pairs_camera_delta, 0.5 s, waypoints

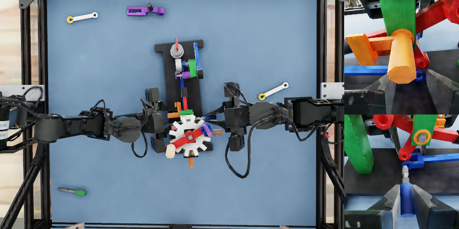R 112 9 651, -84 7 54, -10 -99 -2, 13. L 20 5 666, 94 -14 32, 10 99 13, 35. Camera 697, -3 2 -100

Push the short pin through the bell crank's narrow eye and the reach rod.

R: position x=+0 y=+0 z=+0 grip=-13 | L: position x=+0 y=+5 z=-6 rotation rx=-1.5 ry=+0.5 rz=+0.2 grip=-35
